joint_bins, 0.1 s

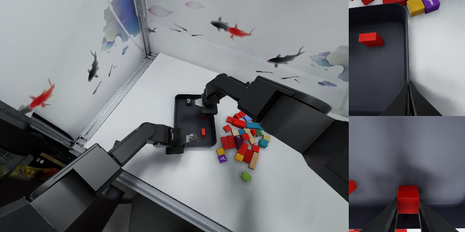R joints -48 7 63 -29 -4 55 36, 598 -128 31, 1 0 -100, 100 -3 1, 28. L joints 18 -12 -45 69 -7 -50 -24, 435 -22 34, 6 -58 -81, -99 3 -10, 3. Torso joints 0. Base. Camera 218 24 682, 49 0 -87, 0 -100 0

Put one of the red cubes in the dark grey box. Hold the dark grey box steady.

128 128 128 128 128 128 128 60 128 128 128 128 128 128 128 0 128 128 128 128
